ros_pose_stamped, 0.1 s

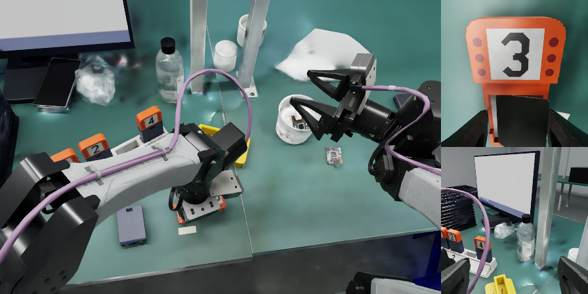R 343 -243 279, 64 76 0, 76 -64 0, 68. L 253 -40 27, 2 1 -100, -97 -24 -2, 45. Camera -1 -1 707, 49 -15 -86, -16 -98 8
right_pose: {position: {x: 0.3427, y: -0.2428, z: 0.2793}, orientation: {x: -0.641, y: -0.298, z: -0.641, w: 0.298}}
right_gripper: {position: 0.0682}
left_pose: {position: {x: 0.2525, y: -0.0397, z: 0.0268}, orientation: {x: -0.787, y: 0.616, z: -0.003, w: 0.011}}
left_gripper: {position: 0.0447}

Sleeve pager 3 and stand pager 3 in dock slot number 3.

right_pose: {position: {x: 0.3427, y: -0.2428, z: 0.2792}, orientation: {x: -0.642, y: -0.298, z: -0.641, w: 0.299}}
right_gripper: {position: 0.0684}
left_pose: {position: {x: 0.2605, y: -0.0355, z: 0.0311}, orientation: {x: -0.794, y: 0.607, z: -0.007, w: 0.009}}
left_gripper: {position: 0.0439}
